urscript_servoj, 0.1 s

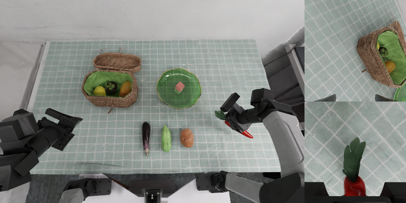R joints -20 90 65 -61 -9 -63, 243 -402 76, 11 12 -99, 69 -72 -1, 30. L joints 6 60 66 -62 0 -51, 243 290 210, 57 6 -82, 70 -55 45, 74. Camera 149 0 755, 33 -1 -94, -4 -100 0
servoj([-0.3522, 1.5757, 1.1366, -1.0725, -0.1508, -1.1061]) # right
rq_move(153) # right
servoj([0.1089, 1.0398, 1.1547, -1.0744, 0.0066, -0.8988]) # left
rq_move(0) # left

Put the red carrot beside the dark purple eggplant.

servoj([-0.3531, 1.5649, 1.1432, -1.0737, -0.1514, -1.1069]) # right
rq_move(255) # right
